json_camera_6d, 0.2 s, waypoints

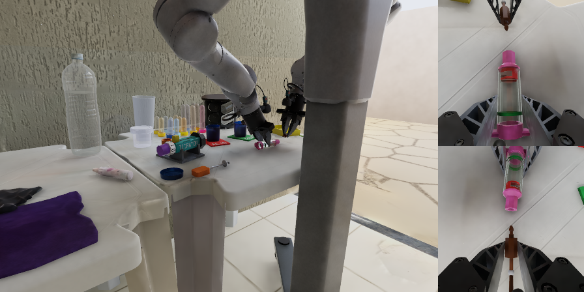R 259 -45 989, -30 95 0, -63 -20 75, 13. L 163 -5 924, 42 76 51, 57 22 -79, 28. Camera 254, -1 -96 -27
{"right": {"position": [0.259, -0.045, 0.989], "rotation": [-0.714, -0.228, -0.662, -0.631, -0.200, 0.750], "gripper": 0.013}, "left": {"position": [0.163, -0.005, 0.924], "rotation": [0.712, -0.617, 0.336, 0.566, 0.220, -0.794], "gripper": 0.028}}

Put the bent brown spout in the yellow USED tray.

{"right": {"position": [0.270, -0.085, 1.036], "rotation": [-0.621, -0.107, -0.776, -0.752, -0.199, 0.629], "gripper": 0.000}, "left": {"position": [0.163, -0.005, 0.924], "rotation": [0.712, -0.616, 0.337, 0.566, 0.220, -0.794], "gripper": 0.000}}
